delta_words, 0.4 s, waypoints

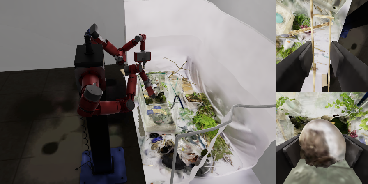R 113 1054 1521, 37 90 21, 19 14 -97, 62. L 39 1089 1994, -2 97 -25, -90 -13 -41, 28. Camera 1308, 0 56 83, 100 0 0

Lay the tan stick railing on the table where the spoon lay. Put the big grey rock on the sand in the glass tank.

R left 28 down 133 away 40 tipnear 2 ccw 3 tipleft 18 close 5 L left 39 down 119 away 77 tipaway 2 cw 8 close 4
